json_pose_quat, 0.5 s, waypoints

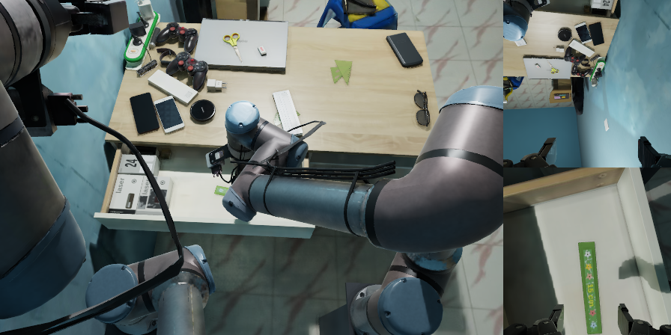R 362 58 53, 0 3 -100, -96 27 0, 61. L 247 229 724, 81 19 -56, -15 98 12, 87. Camera -84 -6 997, 45 4 -89, 5 -100 -2
{"right": {"position": [0.362, 0.058, 0.053], "rotation": [0.010, -0.603, 0.797, 0.009], "gripper": 0.061}, "left": {"position": [0.247, 0.229, 0.724], "rotation": [0.460, -0.038, 0.883, 0.088], "gripper": 0.087}}

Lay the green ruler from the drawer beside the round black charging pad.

{"right": {"position": [0.361, 0.068, -0.069], "rotation": [-0.003, -0.640, 0.768, 0.002]}}
